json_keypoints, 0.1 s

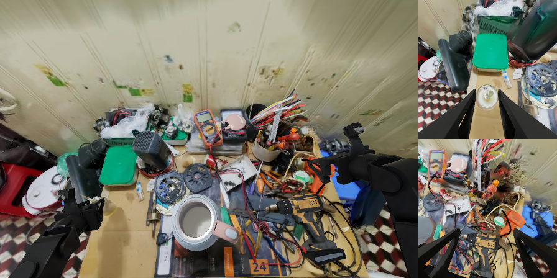R 411 -317 280, 55 16 -82, 26 -96 -1, 99. L 317 395 155, 71 8 -70, 12 -99 1, 40. Base. Camera 219 27 730, 50 0 -86, -1 -100 0
{"right": {"points": [344.3, -335.9, 378.0, 395.0, -259.1, 280.5, 426.4, -374.3, 279.2]}, "left": {"points": [232.4, 384.7, 239.3, 320.8, 365.2, 155.1, 313.4, 424.4, 154.8]}, "base": [0.0, 0.0, 0.000]}

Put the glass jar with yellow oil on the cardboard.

{"right": {"points": [344.3, -335.7, 377.9, 395.1, -258.9, 280.5, 426.6, -374.1, 279.3]}, "left": {"points": [225.1, 392.4, 225.0, 310.6, 393.4, 140.2, 308.0, 413.2, 140.2]}}
